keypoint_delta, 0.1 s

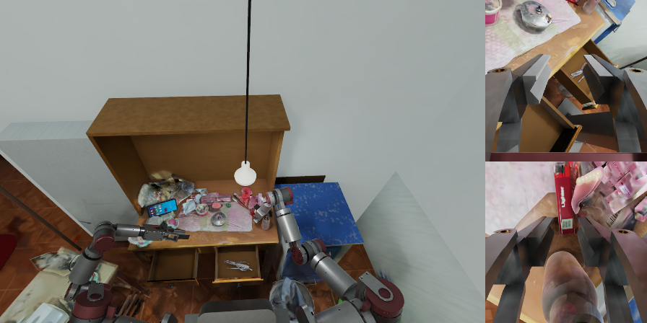R 104 1167 645, -7 96 26, 71 -14 69, 26. L -276 1040 484, 75 62 23, 58 -46 -67, 35. Camera 1200, 0 73 68, 100 -1 0

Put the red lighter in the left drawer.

R502501501497501494502500502 L500500500503498497498502503
